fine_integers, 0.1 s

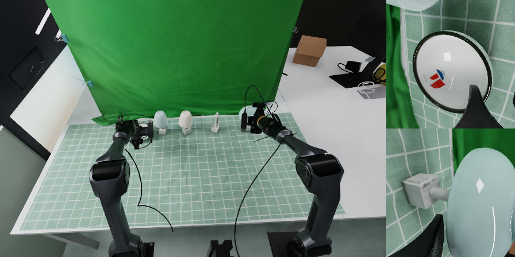R 569 -241 145, 82 -2 -57, 57 -4 82, 99. L 510 346 76, 45 4 -89, -89 -8 -45, 37. Camera -84 70 855, 64 0 -77, -3 -100 -2
56931,-24101,14504,16805,15966,8613,9934,50979,34605,7635,-20388,18633,-4390,3692

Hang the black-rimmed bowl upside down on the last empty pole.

54438,-23646,15382,16717,16149,8553,9978,51469,34711,6153,-20386,18571,-4432,3698
